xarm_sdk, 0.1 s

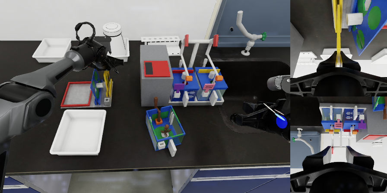R 253 -289 276, 84 4 -55, -5 100 -1, 30. L 591 142 124, 61 2 -79, -3 100 0, 5. Camera 2 -3 604, 66 -3 -75, -2 -100 3
right.set_servo_cartesian([253.1, -288.6, 275.9, -179.3, 56.8, -176.6])
right.set_gripper_position(298)
left.set_servo_cartesian([590.8, 142.5, 124.3, 179.6, 37.9, -178.4])
left.set_gripper_position(48)

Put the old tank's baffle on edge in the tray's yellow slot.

right.set_servo_cartesian([253.1, -288.7, 275.9, -179.2, 56.8, -176.6])
right.set_gripper_position(295)
left.set_servo_cartesian([589.5, 143.4, 120.0, 180.0, 37.4, -177.9])
left.set_gripper_position(0)
